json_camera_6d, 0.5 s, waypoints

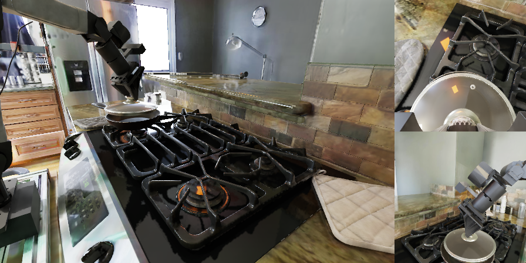R -246 -128 738, 32 55 77, 85 19 -49, 40. Camera 307, 1 -93 -36
{"arm": {"position": [-0.246, -0.128, 0.738], "rotation": [0.422, -0.811, 0.405, 0.848, 0.194, -0.494], "gripper": 0.040}}

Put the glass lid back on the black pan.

{"arm": {"position": [-0.244, -0.111, 0.750], "rotation": [0.417, -0.823, 0.386, 0.848, 0.198, -0.492], "gripper": 0.000}}
